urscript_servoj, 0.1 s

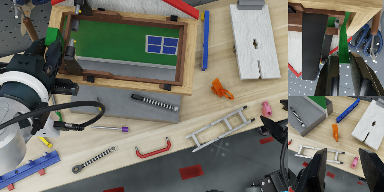R joints 23 -49 -5 -35 40 23 6, 205 -196 138, 73 32 -60, 39 -92 -1, 42. L joints -55 78 -20 -23 72 -43 -29, 347 131 301, 78 -35 -51, 35 93 -10, 14. Camera 116 59 791, 26 -6 -96, -24 -97 0
servoj([0.3947, -0.8619, -0.0901, -0.6043, 0.7052, 0.4043, 0.0965]) # right
rq_move(123) # right
servoj([-0.9591, 1.3533, -0.3446, -0.3977, 1.2574, -0.7539, -0.4987]) # left
rq_move(211) # left

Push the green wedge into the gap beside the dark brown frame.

rq_move(119) # right
servoj([-0.9575, 1.3540, -0.3336, -0.3925, 1.2500, -0.7543, -0.5127]) # left
rq_move(255) # left
